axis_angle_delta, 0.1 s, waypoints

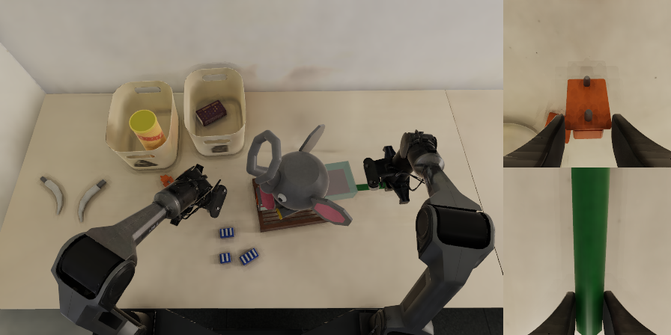R 365 -366 57, -2 -6 -100, 100 9 -2, 18. L 317 199 88, 22 30 -93, -93 35 -11, 33. Camera 21 8 915, 42 1 -91, 0 -100 -1

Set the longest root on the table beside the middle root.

right position: 0.1 0.5 0.1; rotation: -0.70 -0.07 0.71 0.7; gripper: 0.2
left position: 0.2 1.2 -1.8; rotation: 0.77 0.64 -0.03 6.3; gripper: 2.6
